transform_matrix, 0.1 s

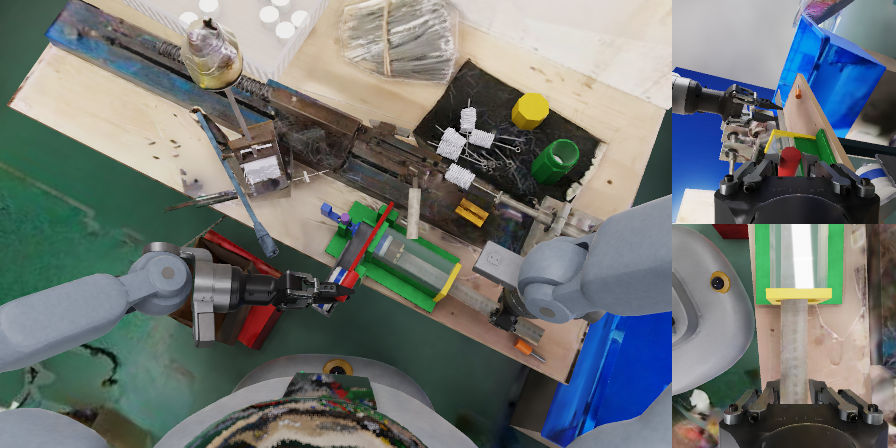R 248 -272 76, -1 -2 -100, 89 -45 0, 30. L 252 -13 120, 6 -96 -29, -22 27 -94, 26. Camera 116 -6 1044, 27 2 -96, 7 -100 0
right matrix: 0.453 0.892 -0.012 0.248 0.892 -0.453 -0.017 -0.272 -0.020 -0.003 -1.000 0.076; gripper: 0.030
left matrix: -0.974 -0.219 0.058 0.252 -0.117 0.267 -0.956 -0.013 0.194 -0.938 -0.286 0.120; gripper: 0.026

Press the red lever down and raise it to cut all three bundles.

right gripper: 0.015
left matrix: -0.981 -0.184 0.067 0.254 -0.117 0.274 -0.955 -0.010 0.157 -0.944 -0.290 0.113; gripper: 0.025
